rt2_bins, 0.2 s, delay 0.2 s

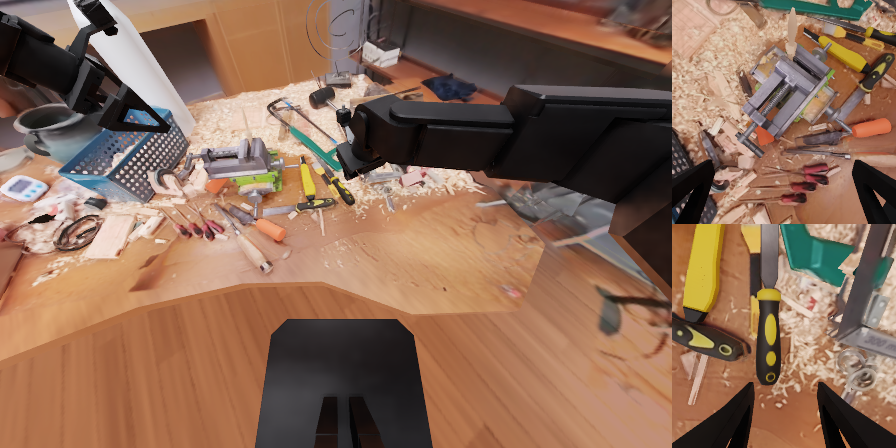R 575 -20 102, 23 13 -96, 49 -87 0, 45. L 568 364 254, 40 -35 -85, -66 -75 0, 99. Base. Camera 216 26 465, 51 0 -86, 0 -100 0

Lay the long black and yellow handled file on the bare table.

0 131 132 126 127 128 128 139 128 128 128 128 128 128 2 128 128 128
